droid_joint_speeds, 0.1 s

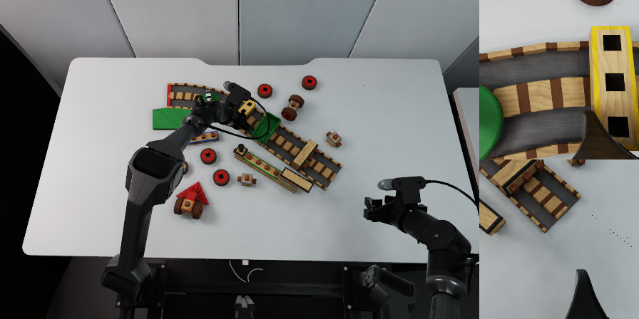R joints -25 49 -25 27 47 -47, 200 -304 172, 55 14 -82, 12 -99 -9, 48. L joints -24 135 -97 -23 22 31, 504 57 42, 42 -29 -86, -56 -83 1, 31. Camera -5 37 954, 37 1 -93, 2 -100 0

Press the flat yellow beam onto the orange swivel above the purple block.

[0.27, 0.48, -0.28, 0.46, 0.15, 1.09, 0.54, -0.06, -0.50, 0.27, -0.56, 0.37, -0.60, 0.84]
